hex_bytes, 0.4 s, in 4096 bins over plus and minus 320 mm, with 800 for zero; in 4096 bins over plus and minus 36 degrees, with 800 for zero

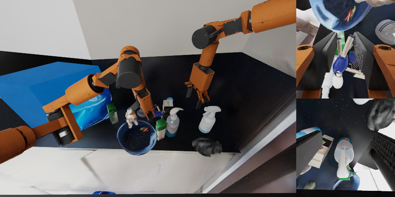R 214 479 463, 2 100 2, 39 1 -92, 71. L 4 494 388, 15 97 16, -48 -7 88, 24. Base. Camera 701, 0 70 71, 100 -1 0

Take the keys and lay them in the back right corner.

41075C7118875FB48F018800800800800800800C3C801801803
